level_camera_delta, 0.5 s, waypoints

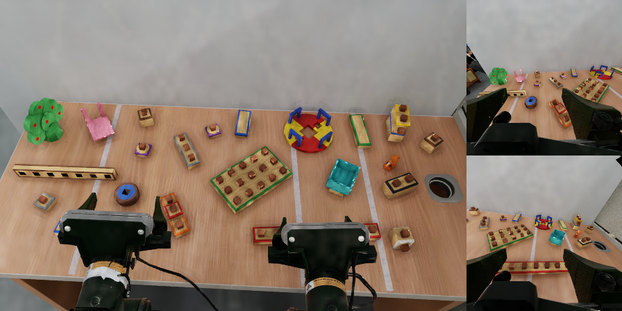R 145 601 281, 8 40 91, 99 -11 -4, 100. L -182 557 300, -3 24 97, 99 11 0, 100. Camera 712, 0 81 58, 100 0 0

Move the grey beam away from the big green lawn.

R510488500488506501500 L487497500486492502500
